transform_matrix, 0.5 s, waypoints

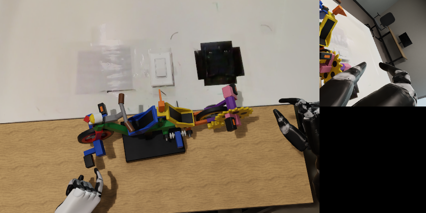R 408 -270 326, 72 68 -15, 49 -34 80, 20, tips 15 89 168, 14 127 188, 6 91 124, -8 97 116, -31 110 118. L 351 170 126, 92 -10 -39, 14 -83 53, 40, tips -12 92 164, -12 153 170, -3 110 116, 11 112 111, 35 114 109. Camera 139 15 1118, 35 -4 -94, -12 -99 0
right matrix: -0.486 0.494 0.721 0.408 0.652 -0.344 0.676 -0.270 0.582 0.799 -0.155 0.326; gripper: 0.020; thumb: 0.015 0.089 0.168; index: 0.014 0.127 0.188; middle: 0.006 0.091 0.124; ring: -0.008 0.097 0.116; little: -0.031 0.110 0.118
left matrix: 0.377 0.140 0.915 0.351 0.544 -0.833 -0.096 0.170 0.749 0.535 -0.391 0.126; gripper: 0.040; thumb: -0.012 0.092 0.164; index: -0.012 0.153 0.170; middle: -0.003 0.110 0.116; ring: 0.011 0.112 0.111; little: 0.035 0.114 0.109

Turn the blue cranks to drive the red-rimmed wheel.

right matrix: -0.486 0.494 0.721 0.408 0.652 -0.344 0.675 -0.270 0.581 0.799 -0.155 0.325; gripper: 0.024; thumb: 0.015 0.090 0.168
left matrix: 0.379 0.139 0.915 0.381 0.553 -0.827 -0.103 0.167 0.742 0.545 -0.391 0.112; gripper: 0.047; index: -0.012 0.152 0.170
